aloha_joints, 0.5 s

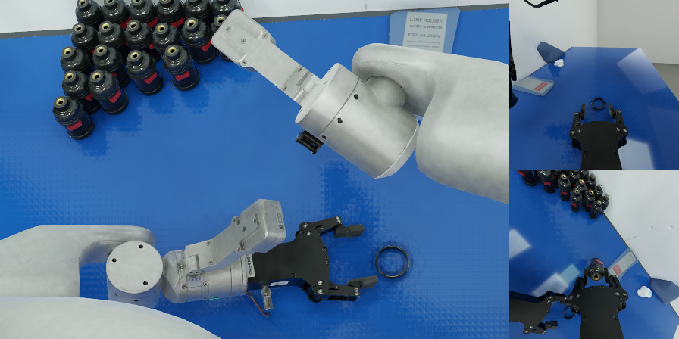R joints 64 51 -90 -116 74 49 -29, 432 -92 131, 52 24 -82, 75 -58 31, 39. L joints -38 28 99 -87 -39 -10 2, 291 -129 38, 26 -90 -34, -96 -28 0, 57. Camera 5 -202 861, 42 22 -88, 10 -98 -19
[-0.661, 0.492, 1.732, -1.525, -0.686, -0.182, 0.031, 0.81, 1.118, 0.884, -1.574, -2.018, 1.290, 0.862, -0.508, 0.55]

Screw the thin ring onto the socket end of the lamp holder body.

[-0.655, 0.446, 1.730, -1.485, -0.687, -0.175, 0.039, 0.82, 1.118, 0.884, -1.574, -2.018, 1.290, 0.862, -0.508, 0.00]
